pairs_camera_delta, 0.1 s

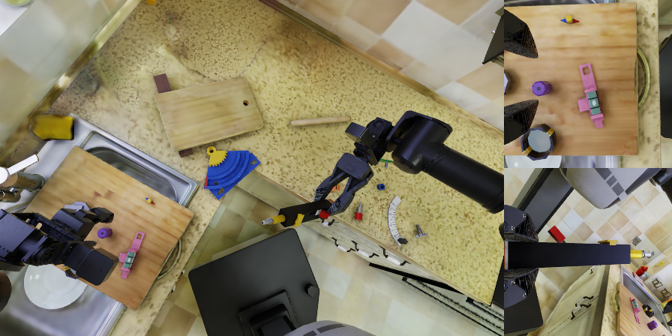R 190 111 691, -61 79 7, -56 -49 67, 32. L -369 156 627, -8 22 97, -50 84 -23, 55. Camera 799, 14 -19 -97

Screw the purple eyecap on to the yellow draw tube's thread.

R: position x=+6 y=+0 z=+0 rotation rx=+0.7 ry=+0.0 rz=-0.7 grip=-32 | L: position x=-6 y=+3 z=+0 rotation rx=+0.5 ry=-0.8 rz=-0.3 grip=+1
